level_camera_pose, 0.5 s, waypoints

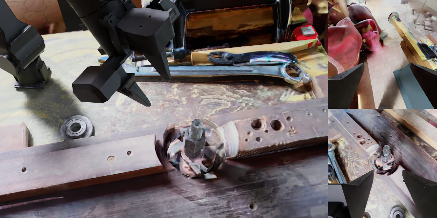R -10 408 296, 49 82 -30, -52 0 -86, 53. L 98 344 895, 76 65 -6, -8 0 -100, 86. Camera 614, 1 85 53, 100 -1 0
R497602324549582470448500414053 L525586474576565494492500400086

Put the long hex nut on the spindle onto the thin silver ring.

done
